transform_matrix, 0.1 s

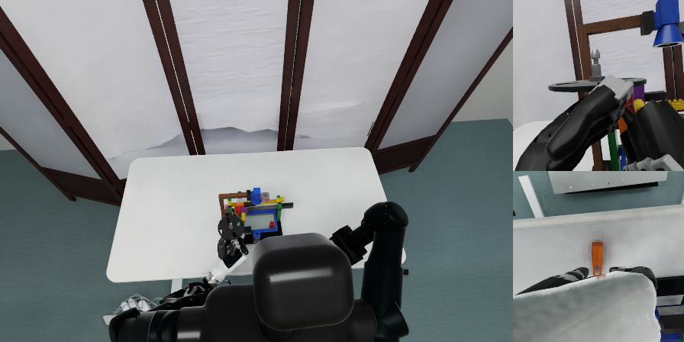R 287 -38 53, 26 -2 -97, 8 100 0, 24, tips -18 140 185, -13 180 189, -25 143 149, -46 148 144, -68 151 138. L 346 121 178, 93 14 34, 20 -97 -13, 15, tips 45 121 189, 45 179 194, 49 130 149, 69 134 140, 89 138 129. Camera -104 41 1182, 57 -2 -82, -4 -100 -1
right matrix: -0.964 0.078 0.255 0.287 0.075 0.997 -0.024 -0.038 -0.256 -0.004 -0.967 0.053; gripper: 0.024; thumb: -0.018 0.140 0.185; index: -0.013 0.180 0.189; middle: -0.025 0.143 0.149; ring: -0.046 0.148 0.144; little: -0.068 0.151 0.138
left matrix: -0.307 0.197 0.931 0.346 -0.188 -0.972 0.144 0.121 0.933 -0.130 0.336 0.178; gripper: 0.015; thumb: 0.045 0.121 0.189; index: 0.045 0.179 0.194; middle: 0.049 0.130 0.149; ring: 0.069 0.134 0.140; little: 0.089 0.138 0.129

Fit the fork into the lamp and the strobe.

right matrix: -0.965 0.083 0.248 0.285 0.079 0.997 -0.028 -0.039 -0.250 -0.007 -0.968 0.047; gripper: 0.031; thumb: -0.018 0.141 0.185
left matrix: -0.308 0.197 0.931 0.346 -0.187 -0.972 0.144 0.121 0.933 -0.130 0.336 0.178; gripper: 0.000; middle: 0.049 0.130 0.148
